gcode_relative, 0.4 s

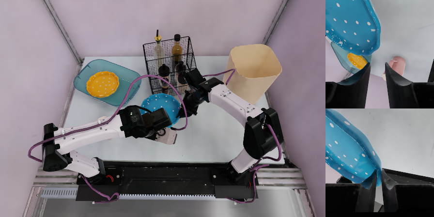R 248 -63 144, 14 43 -89, -31 -84 -46, 6. L 169 82 191, 43 -12 -90, -85 28 -44, 26. Camera -198 -23 943, 52 4 -86, 1 -100 -4

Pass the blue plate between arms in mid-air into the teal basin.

T1 G91 G1 X0.3 Y-0.2 Z-0.3 A0.0 B0.0 C0.0 S0.0
T2 G91 G1 X-4.5 Y-9.5 Z-3.2 A-0.5 B-0.2 C-1.7 S26.5
